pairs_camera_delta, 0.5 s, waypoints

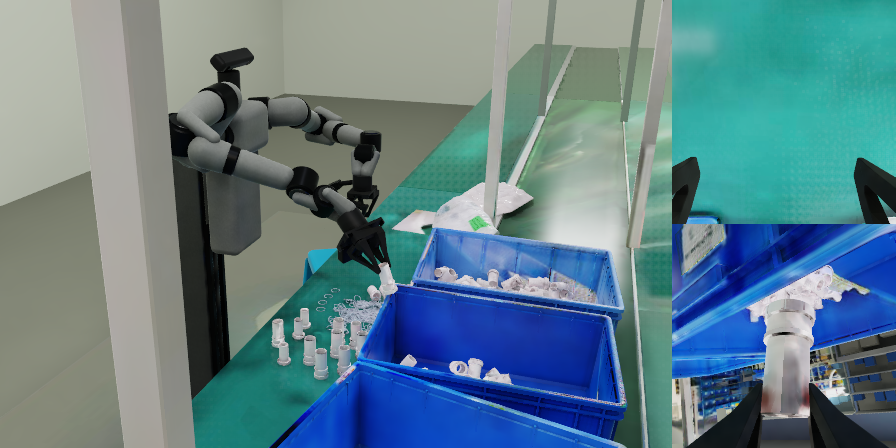R 96 89 1501, 53 79 -32, 81 -35 47, 24. L 77 -17 2111, 1 94 33, 32 -32 89, 89. Camera 848, 0 -94 -34

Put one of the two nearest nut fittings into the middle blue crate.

R: position x=+73 y=+20 z=-87 rotation rx=-0.1 ry=+15.0 rz=-2.4 grip=-11
